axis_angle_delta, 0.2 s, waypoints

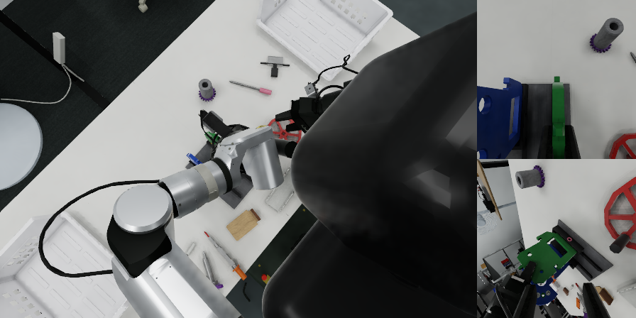R 236 -184 189, 58 53 -62, -63 -19 -75, 51. L 330 -31 168, 50 1 -86, 2 -100 1, 10. Camera 170 86 932, 13 -14 -98, -75 -66 0

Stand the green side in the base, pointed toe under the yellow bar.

right position: 0.0 0.0 0.0; rotation: -0.93 -0.17 -0.32 0.2; gripper: 5.1
left position: -0.1 0.0 -0.1; rotation: -0.04 1.00 0.05 0.4; gripper: 1.8
